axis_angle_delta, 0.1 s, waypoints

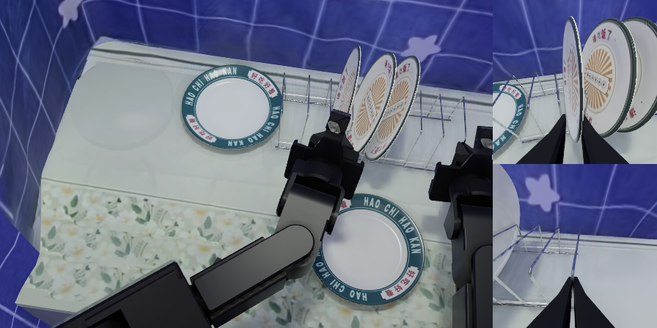R 569 -249 86, 93 -2 -37, 0 -100 6, 2. L 545 -51 115, 91 -20 -36, -21 -98 -1, 16. Camera 110 19 811, 47 7 -88, 15 -99 0

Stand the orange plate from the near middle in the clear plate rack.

right position: -0.1 0.0 -0.2; rotation: 0.64 0.74 0.19 0.5; gripper: 0.0
left position: -2.5 0.2 1.3; rotation: -0.38 0.88 -0.29 0.5; gripper: 1.8
